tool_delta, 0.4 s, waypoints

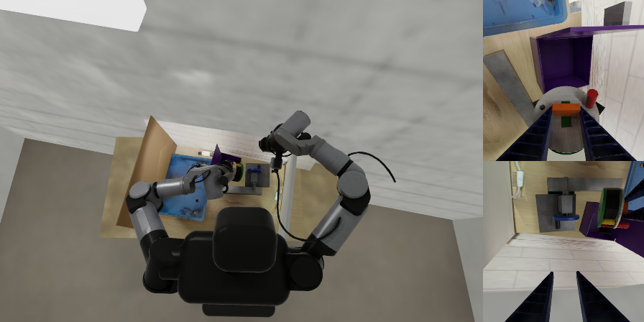R 122 1067 378, -17 99 1, -98 -17 3, 32. L -49 1193 322, 14 90 41, 27 -43 86, 36. Camera 1362, 1 95 30, 100 -1 0

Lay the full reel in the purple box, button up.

R500500500500500500501 L512521512494521548464
